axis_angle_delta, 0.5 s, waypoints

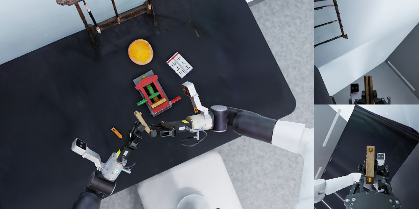R 372 64 220, 14 92 37, 47 27 -84, 32. L 398 95 240, 52 -74 42, -55 8 83, 21. Camera 332 64 1274, 11 -4 -99, -34 -94 0

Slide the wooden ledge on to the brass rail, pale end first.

right position: 0.0 0.0 0.1; rotation: 0.49 -0.73 -0.49 0.1; gripper: 0.0
left position: 0.0 0.0 0.0; rotation: 0.64 0.67 0.37 0.1; gripper: 0.0
